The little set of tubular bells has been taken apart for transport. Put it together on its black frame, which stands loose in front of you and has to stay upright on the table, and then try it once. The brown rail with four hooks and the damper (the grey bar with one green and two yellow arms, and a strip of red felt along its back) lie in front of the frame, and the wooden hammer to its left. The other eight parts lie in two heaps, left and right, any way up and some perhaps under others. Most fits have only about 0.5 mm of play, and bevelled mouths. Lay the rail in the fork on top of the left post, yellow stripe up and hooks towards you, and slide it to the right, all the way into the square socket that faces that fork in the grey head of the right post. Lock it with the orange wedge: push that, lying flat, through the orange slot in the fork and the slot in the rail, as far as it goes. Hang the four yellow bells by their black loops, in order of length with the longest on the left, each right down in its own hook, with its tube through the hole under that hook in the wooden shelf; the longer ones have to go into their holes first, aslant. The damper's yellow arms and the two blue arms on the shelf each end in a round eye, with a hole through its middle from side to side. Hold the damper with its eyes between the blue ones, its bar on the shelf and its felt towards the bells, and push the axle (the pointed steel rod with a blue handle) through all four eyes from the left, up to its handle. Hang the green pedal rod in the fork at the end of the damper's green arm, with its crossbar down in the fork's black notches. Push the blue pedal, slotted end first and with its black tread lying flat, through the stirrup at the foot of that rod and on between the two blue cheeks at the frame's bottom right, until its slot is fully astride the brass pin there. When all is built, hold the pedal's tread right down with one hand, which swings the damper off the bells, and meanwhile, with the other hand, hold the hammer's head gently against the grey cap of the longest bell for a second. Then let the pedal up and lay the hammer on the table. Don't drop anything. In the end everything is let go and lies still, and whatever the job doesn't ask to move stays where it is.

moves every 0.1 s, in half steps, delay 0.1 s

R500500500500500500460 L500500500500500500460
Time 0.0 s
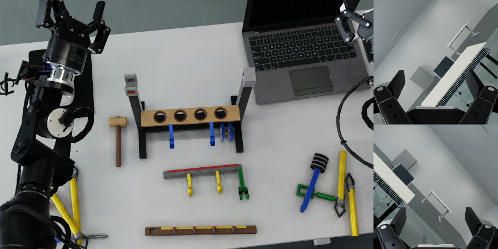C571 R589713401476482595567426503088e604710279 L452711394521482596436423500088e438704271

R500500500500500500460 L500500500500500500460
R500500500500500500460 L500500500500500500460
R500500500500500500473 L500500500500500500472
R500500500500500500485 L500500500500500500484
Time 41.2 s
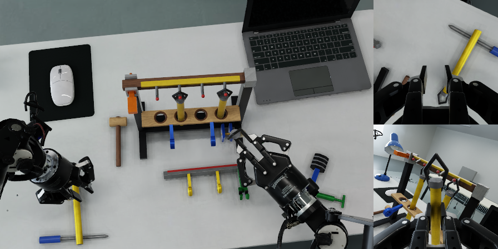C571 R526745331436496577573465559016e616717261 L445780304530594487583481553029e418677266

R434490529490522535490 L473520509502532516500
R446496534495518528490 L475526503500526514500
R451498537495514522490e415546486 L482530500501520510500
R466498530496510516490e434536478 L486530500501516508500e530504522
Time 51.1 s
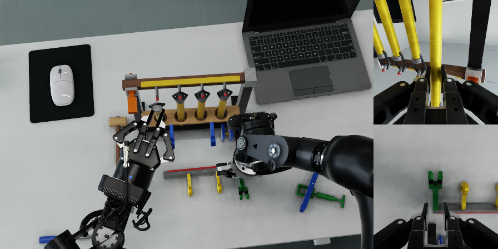C571 R536792319499600503400500490025e570681294 L488743342534492594594510467016e426722242

R502520498e480508498 L501526506
R502528498e478516497 L501530506
R500532502 L501530508
R500538500 L501528508498500498490
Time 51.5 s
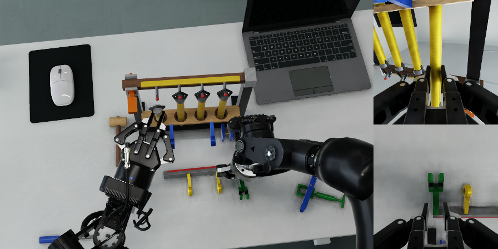C571 R536796319499600503400500490025e568683294 L488749343534492594594510467016e429724242

R503532494 L501528512492500499490
R501522494 L503526512488500499490
R500510496 L501514512488500499490
R502504496 L501506510486500498490
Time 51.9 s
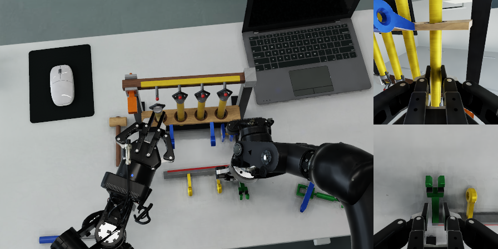C571 R535801319499600503400500490025e566688293 L488755345534499594594506466016e431724244

L499498510486500498490
L497498510488500501490
L497500510488500501490e482480516
L497500510486500498490e482478518
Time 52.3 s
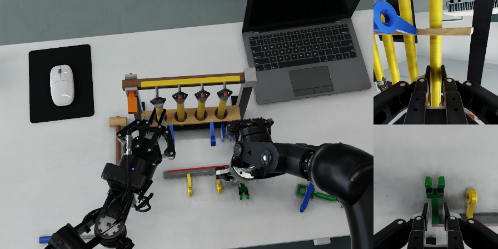C571 R535801319499600503400500490025e566688293 L488756346534508594594502466016e429723245

L497502508492502501490
L498506504
L496514502
L500514500
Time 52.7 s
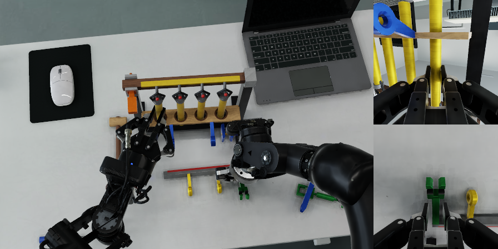C571 R536802319499600503400500490025e566688293 L488757347534512593594501465016e428720247

L502508498
hold
hold
hold
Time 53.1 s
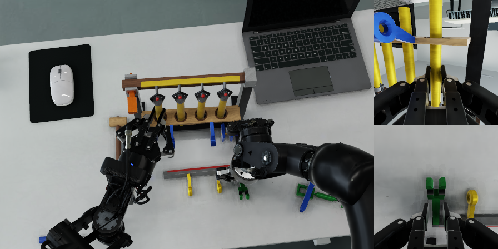C571 R536802319499600503400500490025e566688293 L488758347534512593594501466016e429721247

R500500500500498500475 L500502500500500500514
R500500500500498500475 L500502500500500500509
R498500500500500500487 L500500500500500500507
R500500500500500500489
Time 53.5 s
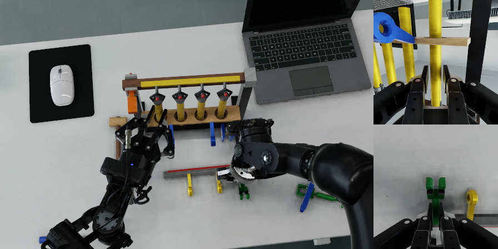C571 R536802319499600503401500490011e566688293 L488759347534512593594501466025e429721247

R500500500500500500489
R500500500500500500489
R500482500 L494498485
R500466500 L489496471
R494440497508500501490 L476500449498502504500
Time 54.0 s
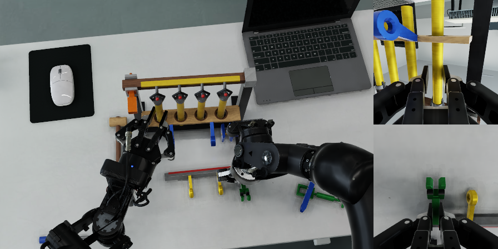C571 R536800318500600502401500489011e567685293 L488758346535512593594500465025e427720246

R493426489516502502490 L465500436495506506500
R488400483528500505490 L441508421488514515500
R486380484540500507490 L425512413483522524500
R476374519547500507490e487388474 L407518415480526530500
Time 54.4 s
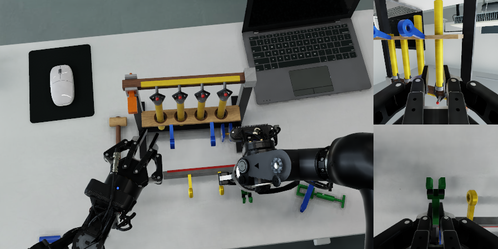C571 R536785314499599517400501491011e570670293 L482758331542519589590504457025e416713238

R472378553552498506490e467402468 L401520418478530534500
R472404587550498504490 L396524426476534537500
R471432595540498505490 L397520434475536539500
R481468578524500503490 L398520442475536539500
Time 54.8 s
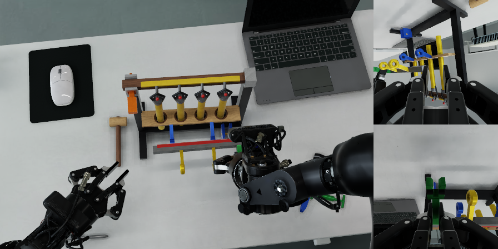C571 R531764325496588548400500491011e566655289 L466764313556544570574512434025e402694231

R485488557514500502490 L400522446477536540500
R493500527506498501490e480502496 L399526448477538540500
R495500509e483494494 L401528450475536539500
R493494505 L420522465482528532500
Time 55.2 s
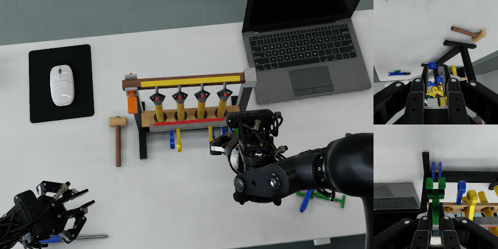C571 R530762334495584555400500491011e564655289 L448770299557571542547514413025e399680230

R493494505 L440516477489522523500e503476525
R495494506 L450520476488518519500e505480529
R495494506 L453512491492518517500
R495496506 L459518487492518515500
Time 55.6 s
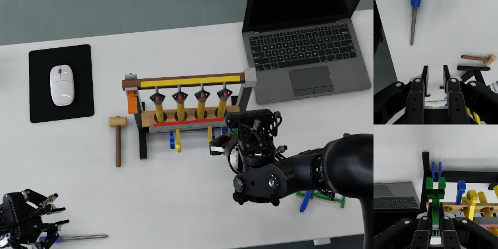C571 R529762335495584555400500491011e563655288 L435776291549584524530510405025e399676233

R498498504 L460528479490516515500
L462528480490516513500e508496531
L464528480490516513500e510494535
L472522499497512512500
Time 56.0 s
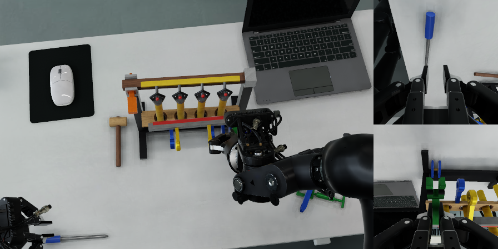C571 R529762335495583555400500491011e563655288 L427782284542590511518504402025e400676238

L482524498497510508500
L483530492495508506500
L483532490495508506500e514506534
L487528490495506506500e514502536
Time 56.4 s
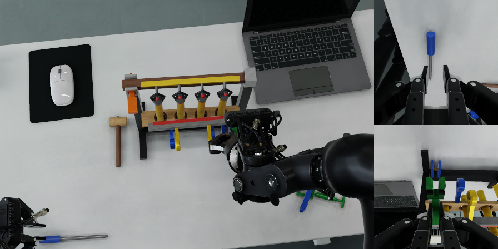C571 R529762335495583555400500490011e563655288 L422788282538593505511501401025e402678242

L493516509499506506500
L499512510
L500512502
Re492496497 L498512500500502502500e511498523
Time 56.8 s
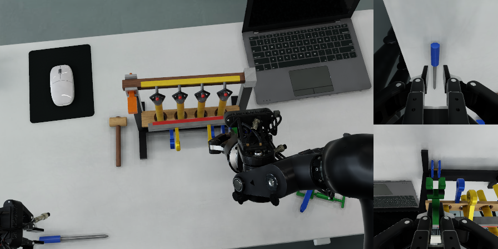C571 R529762335495583555400500490011e563655288 L420791282535594503508500400025e404679247

Re492496497 L498512500e515496530
L502504514
L505504513502504500500
L502504504
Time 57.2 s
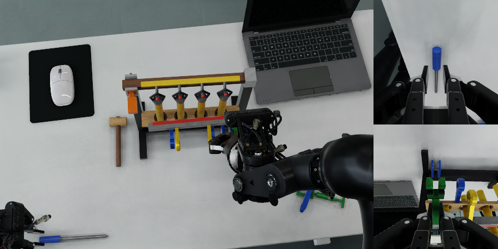C571 R529762335495583555400500490011e562654288 L420794281534594502507499400025e405679251

L500504502
Le512494519
Le510494519
L504496515
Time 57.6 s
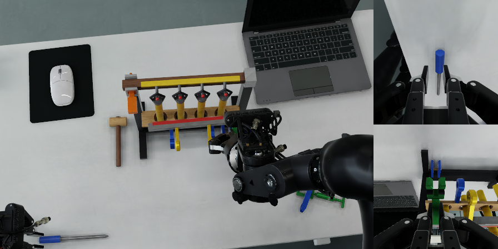C571 R529762335495583555400500490011e562654288 L419795280534594500506498400025e406679252

L503498510
L496502498
hold
L502498504
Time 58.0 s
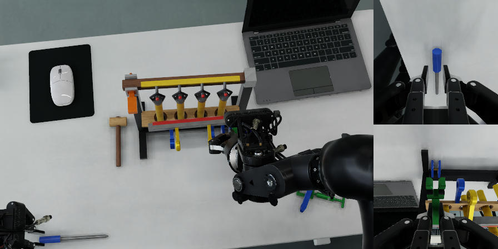C571 R529762335495583555400500490011e562654288 L420794281534594501506499400025e407679253

L502498504
hold
hold
hold
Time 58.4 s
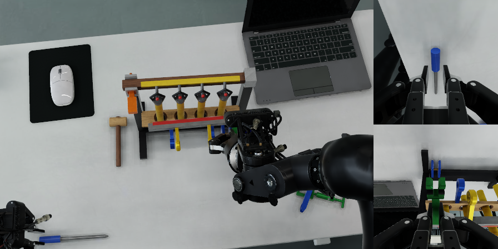C571 R529762335495583555400500490011e562654288 L420794282534594501506499400025e407679253

hold
R500500502502502498490 L502504500500500500509
R500502504504502496490 L502508500500500500509
L504510498500500500506
L504512496e512502519
R504508502 L506518497e517508524
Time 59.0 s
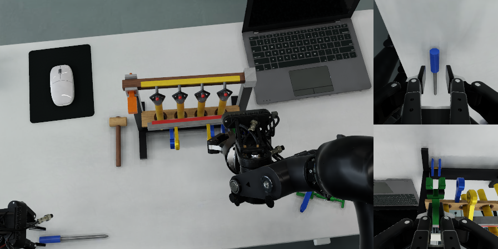C571 R529762336496582557400501491011e560655288 L420796281534594502506499400033e408680254

R503514508 L513522506
R501518510 L516530504
R499518508 L514536498
R500520504 L512528497
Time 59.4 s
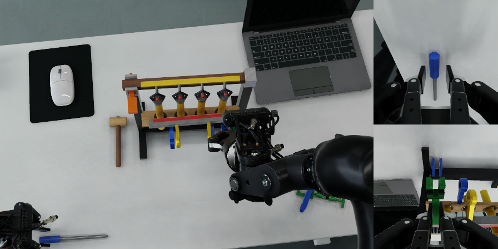C571 R529764337496582557400501492011e560657288 L422800282534594502506500400033e410683257

R500520502 L509518495
R502522500 L504508496
R504520502500502500490 L502504498
R504516502500502502490
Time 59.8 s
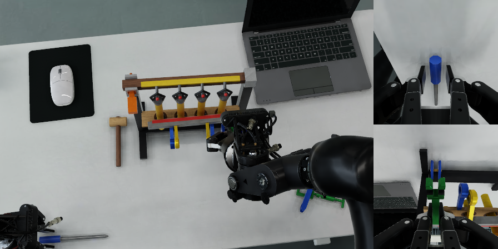C571 R528767338496582557400501491011e559660289 L423803282534594501506500400033e412686258

R504514500
R502512500500500502490 Le507500509
R502512502e515516508 Le507500509
R502508502e515512508
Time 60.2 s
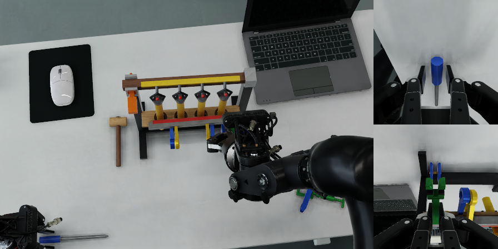C571 R528770339495582557400500491011e560662290 L423804281534594501506499400033e412686259

R504504500
L496500498
L496500498
hold
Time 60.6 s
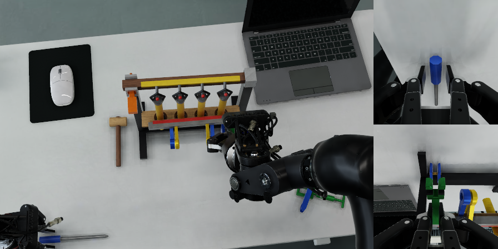C571 R528770339494582557400499491011e561664291 L423804282534594501506499400033e412686259

hold
hold
hold
L500500500500500500466
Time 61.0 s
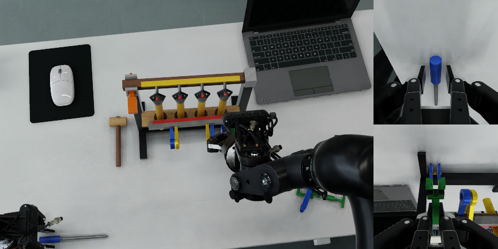C571 R528770339494582557400499491011e561664291 L423804282534594501506499400033e413686259

L500500500500500500466
L500500500500500500479
L500500500500500500484
L500500500500500500484
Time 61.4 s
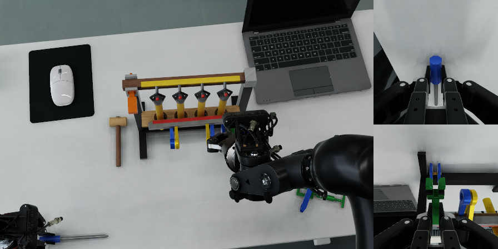C571 R528770339494582557400499491011e561664291 L423804282534594501506499400016e412685259

L500500500500500500484
L500484500
L500468500
L501446512502498500490
L505434523506498501490
L523426561514500500490
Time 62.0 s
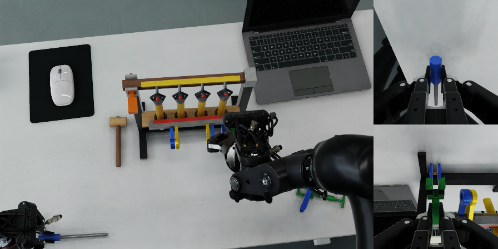C571 R528770339494582557400499491011e561664291 L425797283534594502506500400016e411679259

L540424593520498500490
L557430617526498499490
L564440624528500499490e527466527
L574452623528502499490e534478536
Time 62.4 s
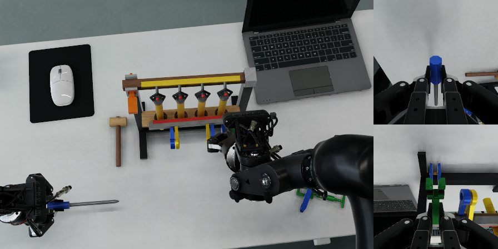C571 R528770339494582557400499491011e561664291 L433783301534593516508514401016e412669260

L587458623528502499490
L591468601522502499490
L590478577516502500490
L571488544510502501490
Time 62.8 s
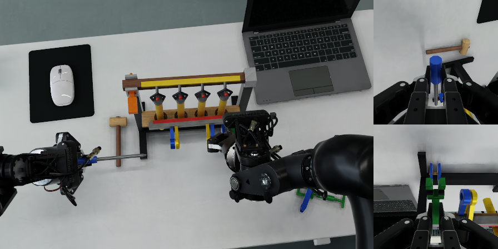C571 R528770339494582557400499491011e561664291 L449775325534588533508532406016e419667267

L556494519
L528500503
L512500501
hold
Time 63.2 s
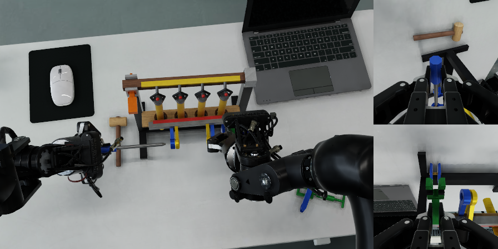C571 R528770339494582557400499491011e561664291 L458774329534587535507535407016e423667271

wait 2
L506500501
L514500502
L520500500
L520500500
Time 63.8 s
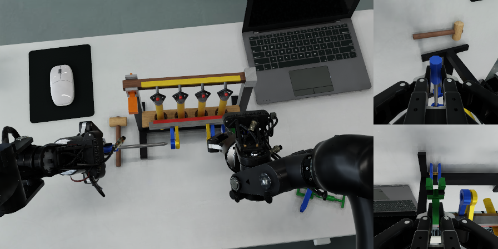C571 R529770339495582557400499492011e561664291 L459774329534587535507535407016e424667271

L520500500
L520500500
L520500500
L520498500
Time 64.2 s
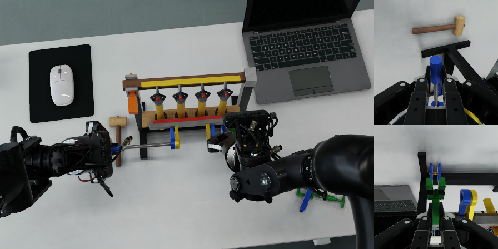C571 R529770339495582557400499492011e562664291 L463774329534587535507535407016e425667272

L522498501
L526498501
L528500501
L534500502
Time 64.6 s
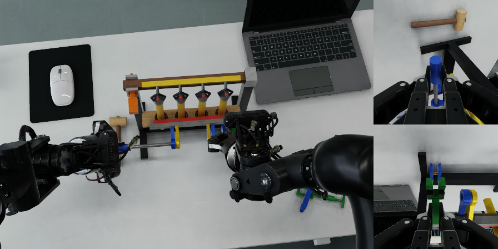C571 R529770339495582557400499492011e562664291 L466774330533587535507535407016e427667273

L542498501
L540498501
L540500501
L540500501
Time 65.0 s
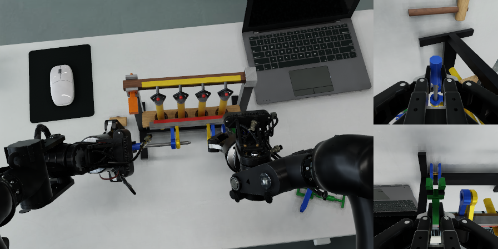C571 R529770339495582557400499492011e562664291 L473774330534587535508535407016e429668275

L532500500
L522500501
L518500500
L518500500
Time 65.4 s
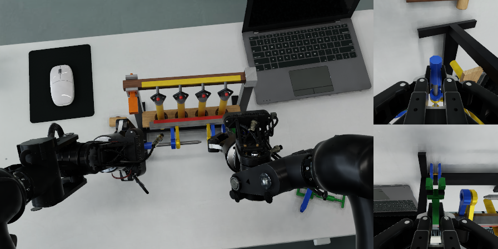C571 R529770339495582557400499492011e562664291 L478774331534587535507535407016e432668276

L518500500
L518500500
L518500500
L518500500
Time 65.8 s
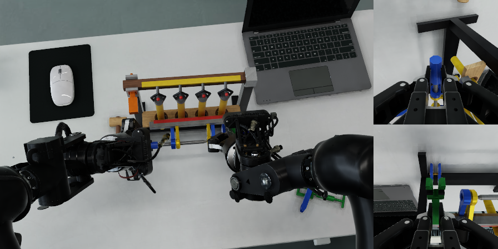C571 R529770339495582557400499492011e562664291 L481774331534587535507535407016e434669277

L510500499
L504500498
hold
hold
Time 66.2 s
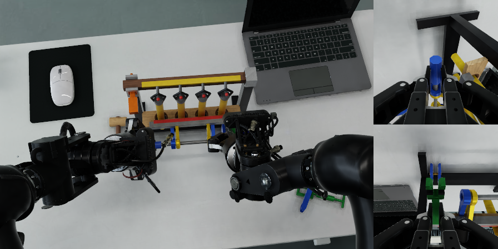C571 R529770339495582557400499492011e562664291 L483774331534587535507535407016e435669278

R498500500500500502514 L502500498500500500514
R498500500500500502513 L502500498500500500514
R498500500500500502511 L500500498500500500512
hold
hold
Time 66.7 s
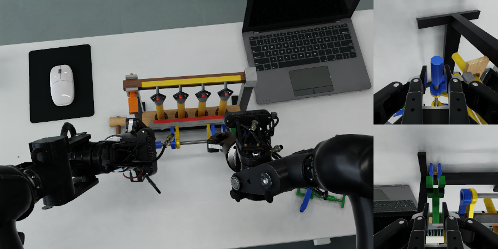C571 R529770339494582557400499492023e562663291 L483774331534587535507535407029e434669278

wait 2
R501488490 L486500500
R502474482 L472502501
R511460473500502500500 L462502498
R520452468498504500500 L462504498
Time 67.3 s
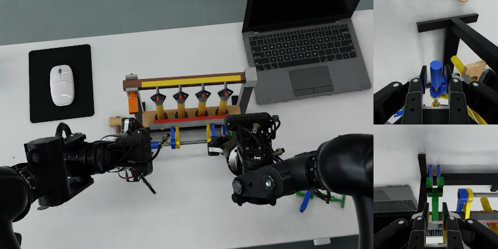C571 R529768336494582556400498492023e563661290 L480774331534587535507535407029e433668277

R554474468492510499500 L462504498
R584494473488516501500 L462504498
R613522481480526500500 L474502499
R622538486474532501500e558498503 L490502501
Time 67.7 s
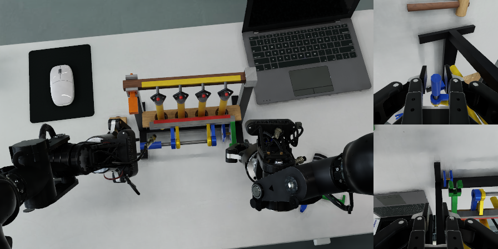C571 R541764329498586550400498500023e571655289 L473775330534587536507535407029e430668275

R624554490470534501500e554512504
R619556496472534501500
R617566499472536501500
R615572499472534499500
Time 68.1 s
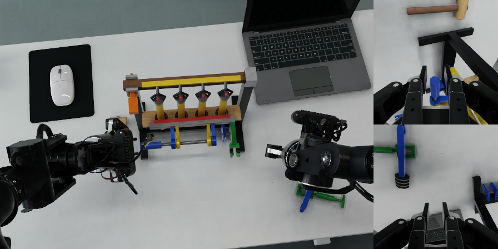C571 R565775327507595530403500523023e582658290 L473775331534587536507535407029e430668275

R597576501478526499500
R578576503484520500500
R548560502490512499500
R528544501494506497500
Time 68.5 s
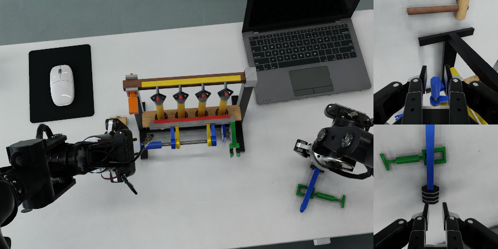C571 R582789327510598515408504539023e588669292 L473775331534587536507535407029e430668275

R506524499
R500510498
hold
hold
